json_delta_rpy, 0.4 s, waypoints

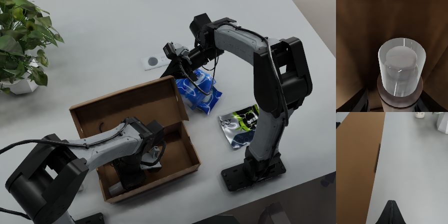R 332 -102 166, -7 92 -40, 100 6 -2, 0. L 99 100 22, -22 31 -92, -97 -17 18, 45. Camera -75 21 827, 40 -13 -91, -32 -95 0

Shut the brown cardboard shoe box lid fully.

{"right": {"position": {"x": -0.1, "y": 0.0, "z": 0.0}, "rotation": {"roll": -0.1, "pitch": 0.1, "yaw": 0.0}}, "left": {"position": {"x": -1.4, "y": 0.2, "z": -0.5}, "rotation": {"roll": 0.0, "pitch": 0.7, "yaw": 0.3}, "grip": 0.31}}
